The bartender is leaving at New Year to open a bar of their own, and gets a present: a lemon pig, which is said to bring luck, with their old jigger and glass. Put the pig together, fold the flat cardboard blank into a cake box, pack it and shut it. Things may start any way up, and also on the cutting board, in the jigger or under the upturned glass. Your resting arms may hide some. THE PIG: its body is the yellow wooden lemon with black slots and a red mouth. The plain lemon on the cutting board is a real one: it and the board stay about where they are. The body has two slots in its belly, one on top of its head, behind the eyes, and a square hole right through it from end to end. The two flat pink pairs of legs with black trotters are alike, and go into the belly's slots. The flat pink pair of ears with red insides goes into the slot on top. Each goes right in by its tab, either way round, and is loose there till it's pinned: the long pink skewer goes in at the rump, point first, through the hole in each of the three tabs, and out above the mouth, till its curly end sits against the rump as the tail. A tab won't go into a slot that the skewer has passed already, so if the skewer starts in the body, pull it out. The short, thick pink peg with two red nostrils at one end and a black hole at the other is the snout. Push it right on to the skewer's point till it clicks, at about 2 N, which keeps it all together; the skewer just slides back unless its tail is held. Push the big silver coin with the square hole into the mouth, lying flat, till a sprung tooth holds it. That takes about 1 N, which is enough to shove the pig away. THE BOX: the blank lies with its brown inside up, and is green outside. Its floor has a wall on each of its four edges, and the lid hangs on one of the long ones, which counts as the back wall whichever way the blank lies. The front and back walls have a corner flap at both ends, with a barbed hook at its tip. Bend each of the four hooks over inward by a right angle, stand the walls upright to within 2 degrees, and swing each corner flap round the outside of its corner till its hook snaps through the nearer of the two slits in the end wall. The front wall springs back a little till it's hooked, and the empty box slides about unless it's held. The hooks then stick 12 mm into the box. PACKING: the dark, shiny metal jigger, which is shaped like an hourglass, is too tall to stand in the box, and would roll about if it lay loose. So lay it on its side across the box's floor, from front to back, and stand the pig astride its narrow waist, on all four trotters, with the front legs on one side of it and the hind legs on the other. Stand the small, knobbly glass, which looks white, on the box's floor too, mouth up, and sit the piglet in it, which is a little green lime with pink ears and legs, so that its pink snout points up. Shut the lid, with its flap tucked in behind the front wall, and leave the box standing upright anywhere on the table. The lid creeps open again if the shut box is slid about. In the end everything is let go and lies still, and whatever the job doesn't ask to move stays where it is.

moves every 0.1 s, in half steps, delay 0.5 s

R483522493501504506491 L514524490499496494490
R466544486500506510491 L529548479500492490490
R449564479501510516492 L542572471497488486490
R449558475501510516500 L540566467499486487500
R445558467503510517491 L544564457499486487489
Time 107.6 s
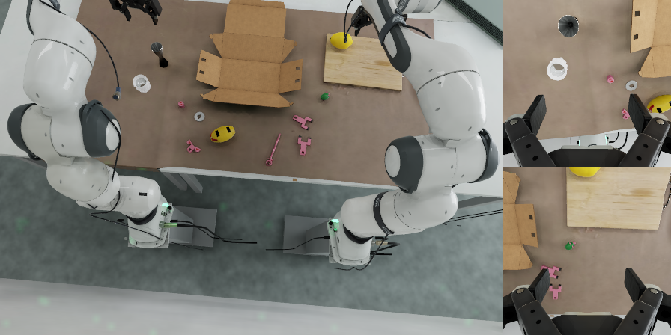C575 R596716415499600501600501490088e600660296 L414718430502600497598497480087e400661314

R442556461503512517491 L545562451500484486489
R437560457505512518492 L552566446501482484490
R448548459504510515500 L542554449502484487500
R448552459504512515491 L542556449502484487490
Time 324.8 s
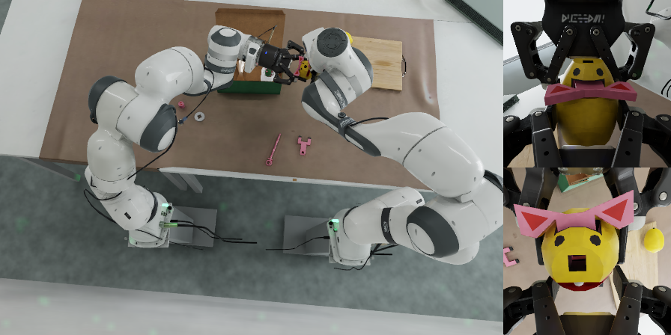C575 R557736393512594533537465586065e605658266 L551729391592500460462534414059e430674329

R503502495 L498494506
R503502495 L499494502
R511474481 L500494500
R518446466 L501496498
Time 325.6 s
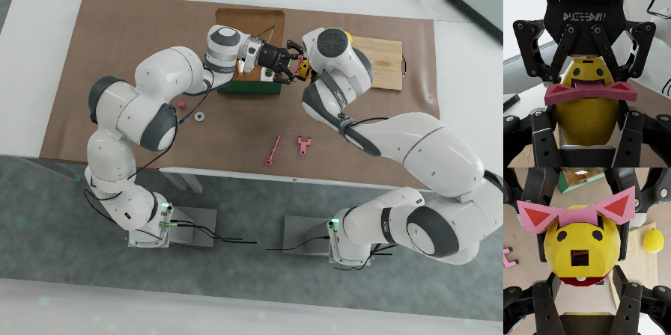C575 R557736393512594533537465586064e605658266 L550729392592500461463534414059e430674329

R559556463492544509500
R550572459492550509500
R540578455492552509500
R525556466495538507500
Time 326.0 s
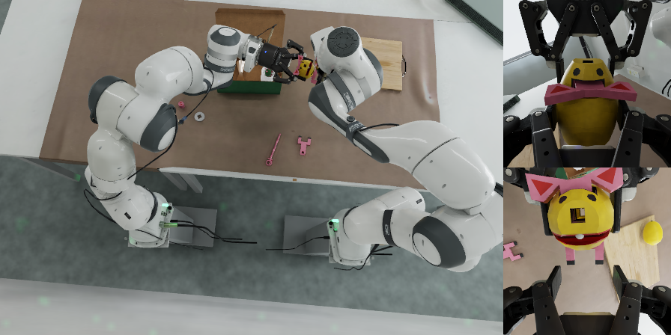C575 R562732389511594532542466584064e608659261 L550728392592500460463534414059e430674329

R515556467497538508500
R510560464497542508500
R509548470498536506500
R505556467498536506500
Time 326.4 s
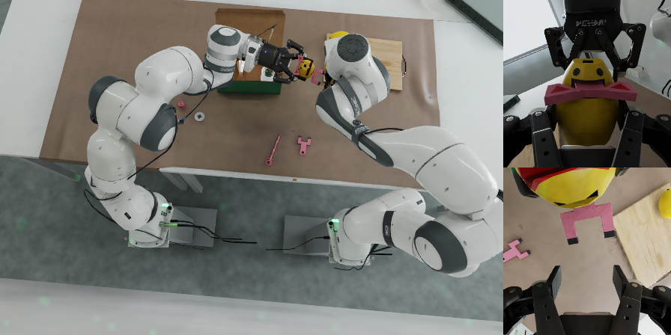C575 R570741383512596525560472575064e609660258 L550728392592500460463534414059e430674329

R503562463498540506500
R501552470498534506500
R501560467497538505500
R498564464495540507500
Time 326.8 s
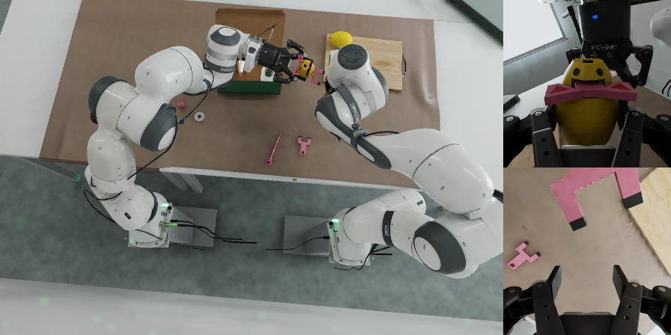C575 R572751378512597519574478564064e609660257 L550728392592500460463534414059e430674329

R499554473497536505500
R495562472497538505500
R490568472495542507500
R490558479497534505500
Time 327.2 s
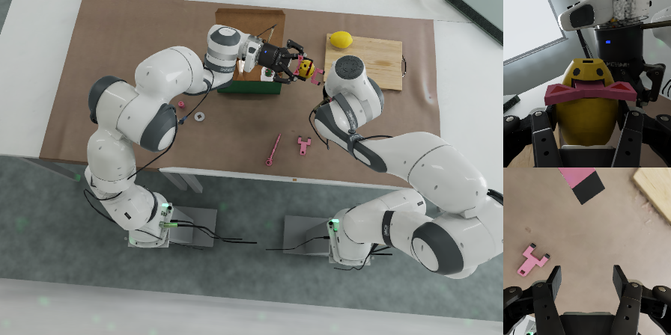C575 R571760373511598515584483551064e608660257 L550728392592500460463534414059e430674329

R483564479495538504500
R476570479494542505500
R479558485493534503500
R467560487492536504500
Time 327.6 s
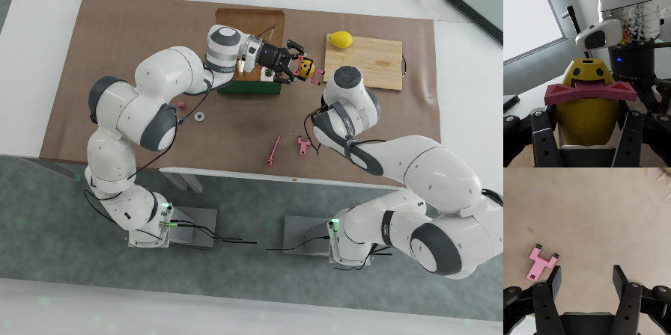C575 R570769367508599511593488536064e607660257 L550728392592500460463534414059e430674329

R455562488491542506500
R458550493494534505500
R452548496493532503500
R449544497493530503500
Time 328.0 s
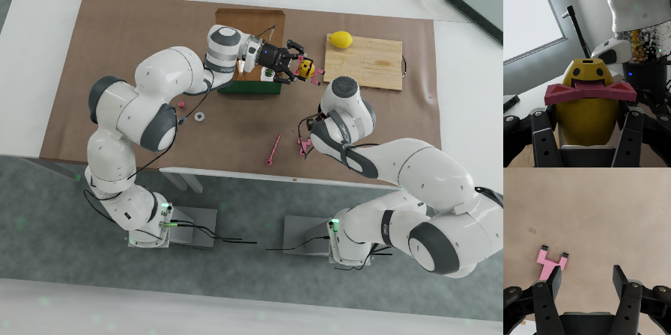C575 R568777361505600507598493519064e606660258 L550728392592500460463534414059e430674329

R445540496492530504500
R448534498493526503500
R460524502494516501500
R471514507497510501500
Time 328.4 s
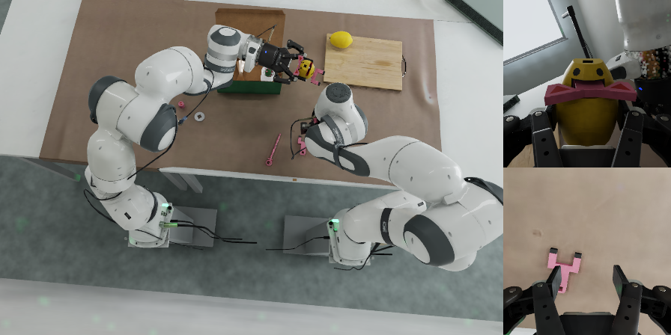C575 R563785358502600504600498502064e603659262 L550728392592500460463534414059e430674329

R476508510497506501500
R478504511
R479504510
R480504511
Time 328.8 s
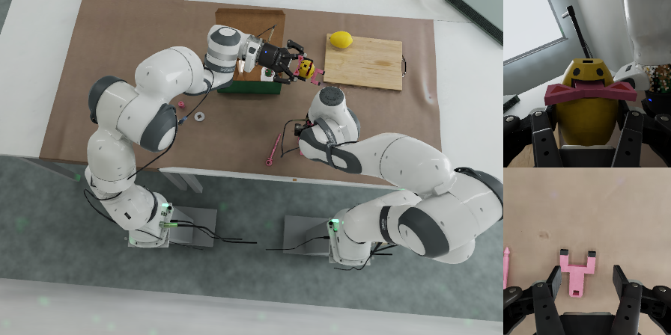C575 R557790356500600501599500489064e600658267 L550728392592500460463534414059e430674329

R482504509
R487506508
R494514505
R501520503
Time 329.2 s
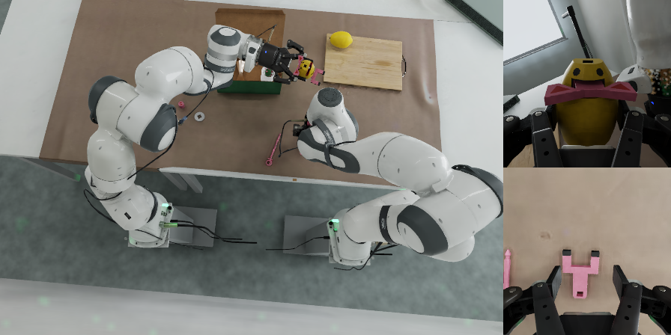C575 R556790356500600501599500487064e600658268 L550728392592500460463534414059e430674329

R503522502
R506522502
R506516502
R509514501
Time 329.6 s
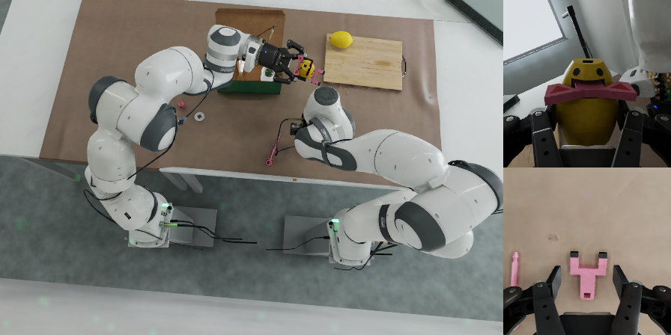C575 R554791357500600501599500486064e599658270 L550728392592500460463534414059e430674329

R509514501
R509514501
R510510500
R513506499
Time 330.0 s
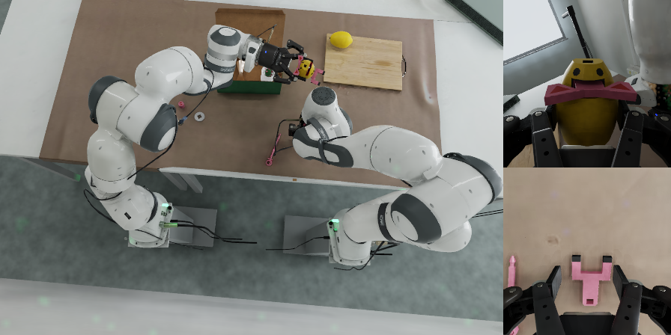C575 R553794357500600499599500486064e597658274 L550728392592500460463534414059e430674329

R513504499
R513502499
R513500499
R513498499
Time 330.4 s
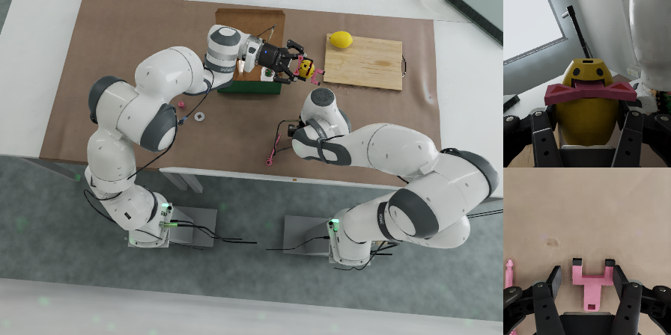C575 R553797357500600499599500485064e596658277 L550728392592500460463534414059e430674329

R513498499
R511498498
R509498497
R508498496
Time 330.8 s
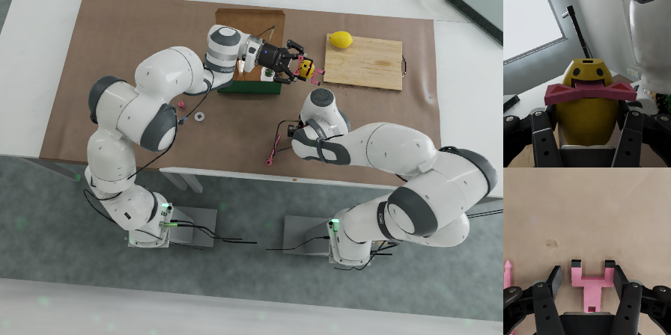C575 R552797357500600499599500485064e596658278 L550728392592500460463534414059e430674329

R507496497
R506494499
R506494499
R504494501
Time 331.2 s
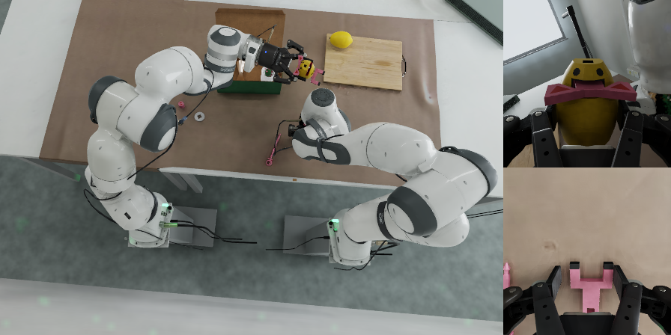C575 R553798358500600499599500485064e596658278 L550728392592500460463534414059e430674329

R504494498
R503496499
hold
hold
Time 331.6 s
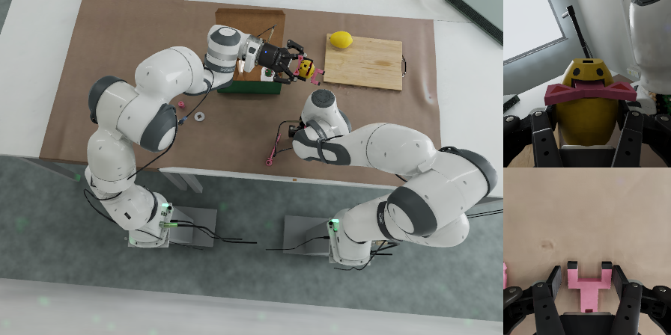C575 R554798357500600499599500485064e596658277 L550728392592500460463534414059e430674329

hold
hold
hold
R500502500498500499460
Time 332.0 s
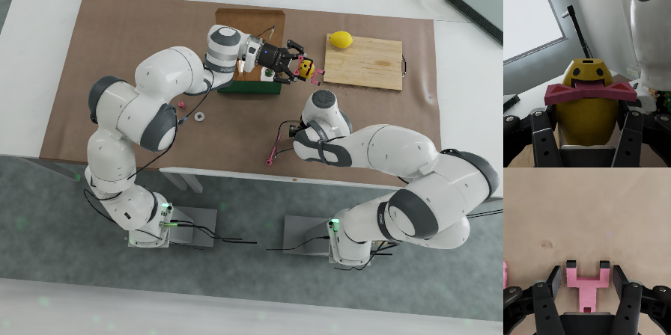C575 R554797357500600500599500486064e596658276 L550728392592500460463534414059e430674329

R500502500498500499460
R500502500498500499460
R498502499497500501460
R498502499497500501460
R498502499497500501460
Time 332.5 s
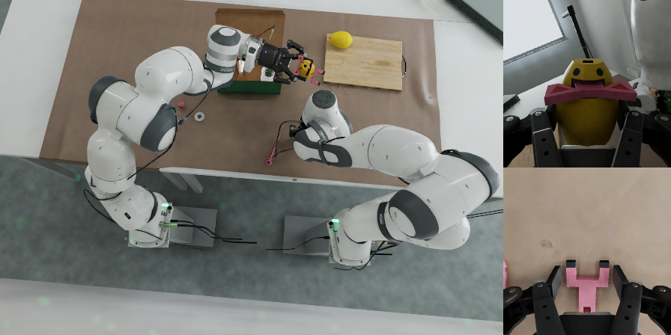C575 R554797357500600501599500486063e596658276 L550729392592500460463534414059e430674329

hold
hold
hold
hold
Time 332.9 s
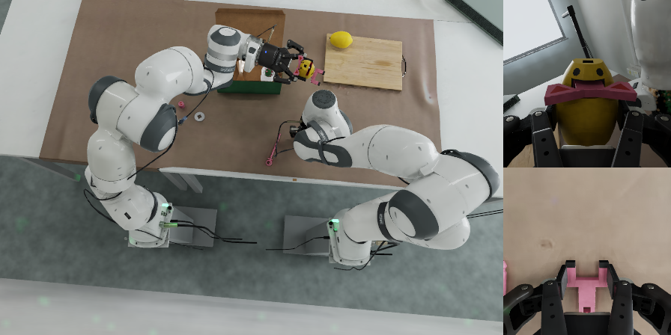C575 R554797357500600501599500486049e596658276 L550728392592500460463534414059e430674329

R498472499
R499442502
R519430508505516503490
R540424515512532508490
R558428515515546510490
R567434512515554510490
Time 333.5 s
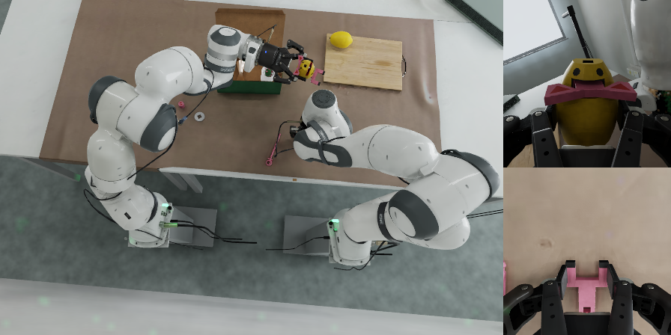C575 R554797357501600500599499486049e597658275 L550728392592500460463534414059e430674329

R565436508515556510490
R556436509516558508490
R545430512518558510490
R539428514518558510490
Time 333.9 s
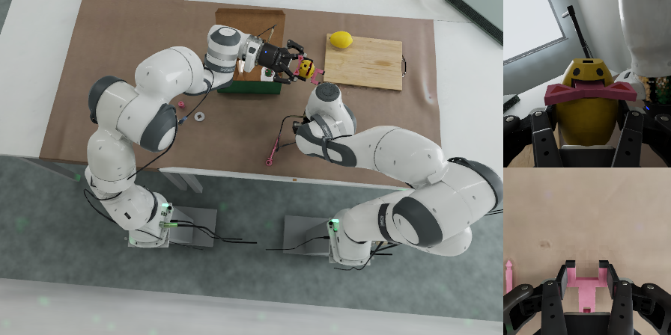C575 R558790359500600499598499479049e598658270 L550728392592500460463534414059e430674329

R532424517517558511490
R529422518517558511490
R524418521515558510490
R519414525516558508490
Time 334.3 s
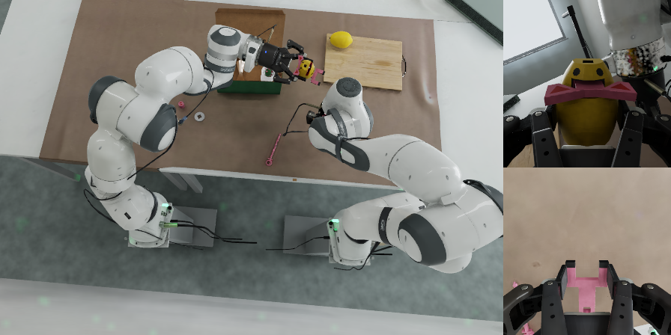C575 R567781362498600505589504454049e601659260 L550728392592500460463534414059e430674329

R513408531516558508490
R511408534516558508490
R509408533515558510490
R509408533515558510490
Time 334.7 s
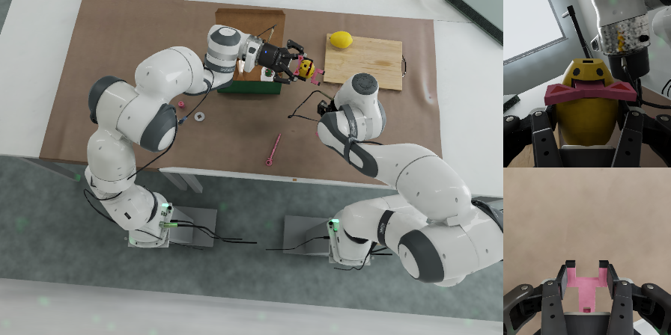C575 R573772365497599512573510432049e601661251 L550728392592500460463534414059e430674329

R506410533515558510490
R505410532516558508490
R500412532516556508490
R496412531516556508490
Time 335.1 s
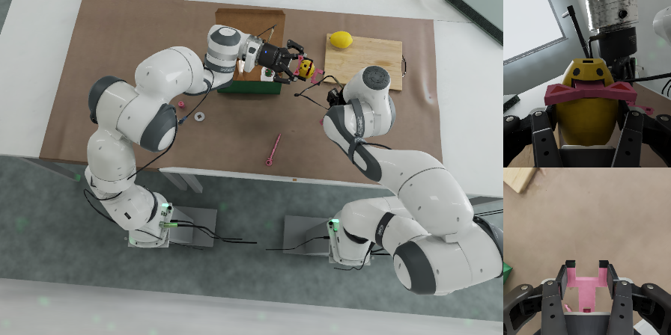C575 R577760370498598518551517415049e599664245 L550728392592500460463534414059e430674329

R489414531515558510490
R484418530515558510490
R470422530515558510490
R456428528516556508490
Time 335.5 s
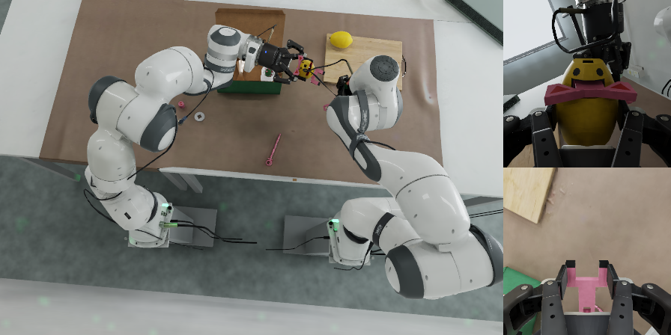C575 R580749375501597524525523406049e595665242 L550728392592500460463534414059e430674329

R441432525516556508490
R433438524515556510490
R449454518512542508490
R467468514508526506490
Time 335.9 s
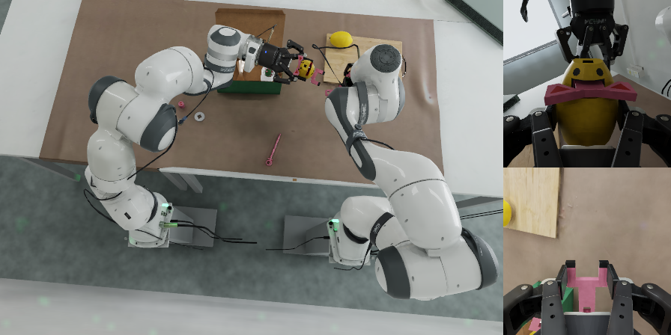C575 R579738379505596529497529404049e590666241 L550729392592500460463534414059e430674329

R483482510504514505490
R492488509504508505490
R492490509504506505490
R489490509504504505490
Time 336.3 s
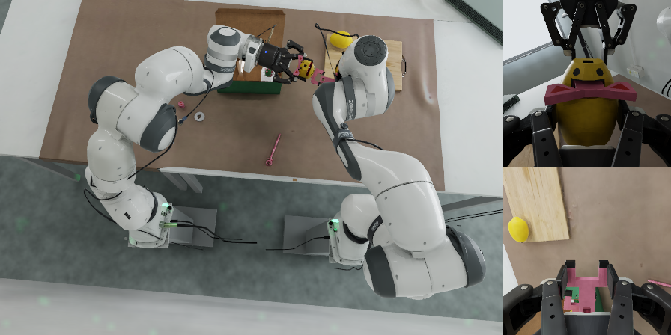C575 R572730382511594533472534410049e584667242 L550728392592500460463534414059e430674329

R490490508505504503490
R491494506
R495498504
hold
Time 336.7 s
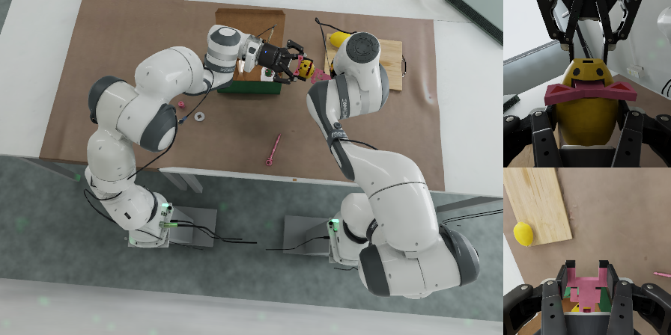C575 R570728383512594533466535413049e582667242 L550728392592500460463534414059e430674329

hold
hold
hold
hold
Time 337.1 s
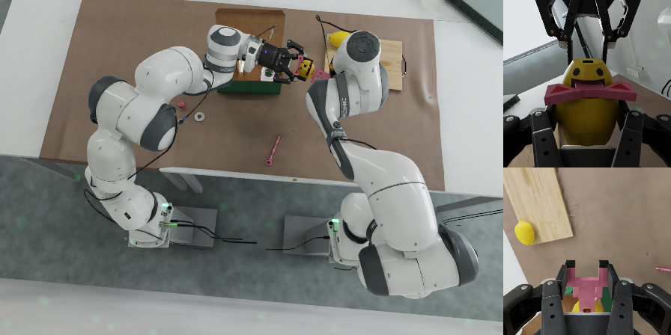C575 R569727383511593534463535414049e582667243 L550728392592500460463534414059e430674329

hold
hold
R498502499
R496502499497498501490
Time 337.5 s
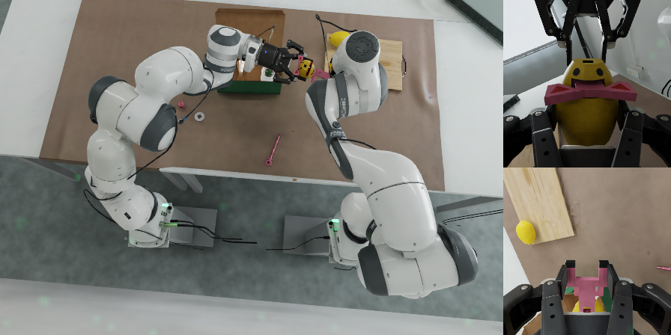C575 R569726384511593534463536414049e582667243 L550728392592500460463534414059e430674329

R492502502
R489500502
R489500502
R488500504
R489498505
R488498507
R487498508
R487496508
R486496510
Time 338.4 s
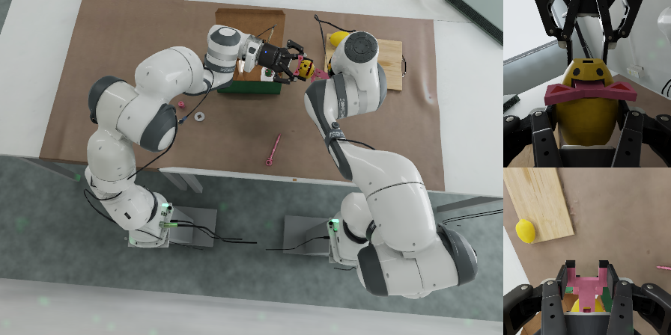C575 R568727384511593534463536414049e581667243 L550728392592500460463534414059e430674329

R486496510
R488496511
R490498510
R492498512
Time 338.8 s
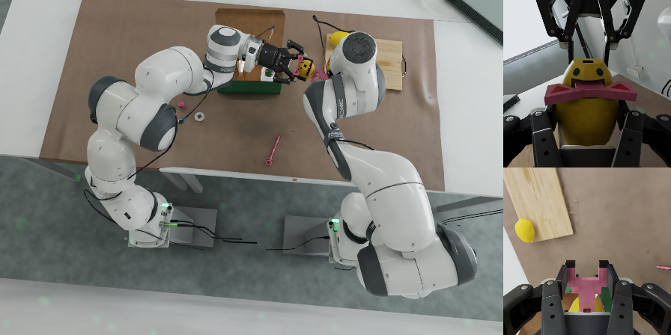C575 R567727384512593534464536414049e581667243 L550728392592500460463534414059e430674329

R493498510
R493498510
R492498509
R494500505
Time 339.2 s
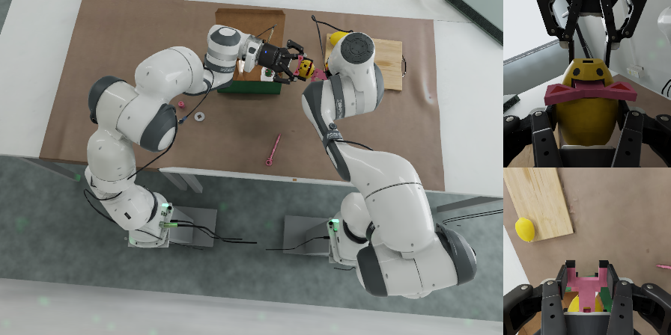C575 R566727384512593535464537414049e581667243 L550728392592500460463534414059e430674329

R496500502
hold
R502500497
R505498493
R503498495
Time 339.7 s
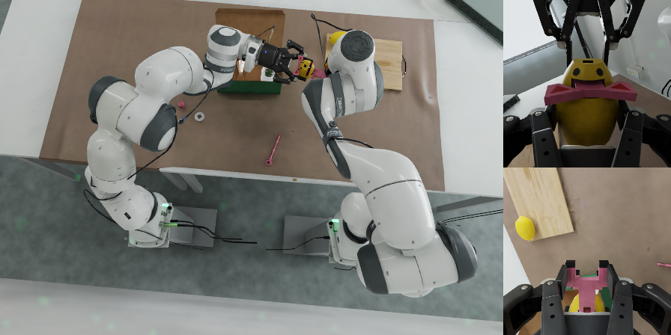C575 R566726385511593534464536414049e581667244 L550728392592500460463534414059e430674329

R503498495
R505498496
R504498498
R504498498
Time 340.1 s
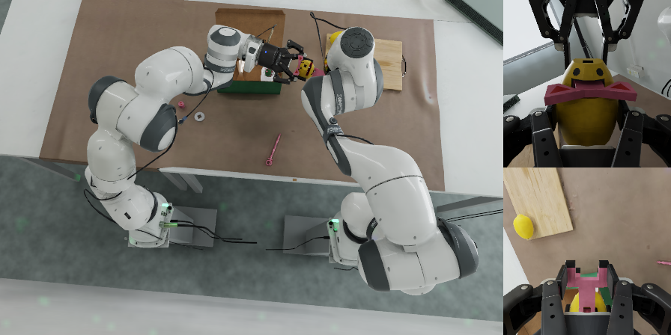C575 R565727386510594534464535414049e582666245 L550728392592500460463534414059e430674329

R504498498
R498498499
R493496503
R488496504
R483496508
R479498510
R477498513
R479500513
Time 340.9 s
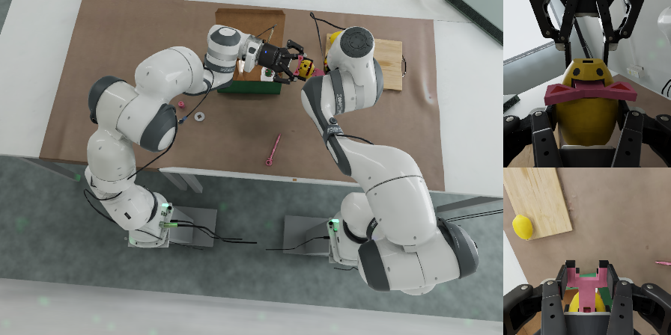C575 R565727385510594533463535414049e582666245 L550728392592500460463534414059e430674329

R475500515
R473500515
R472502517
R475502515
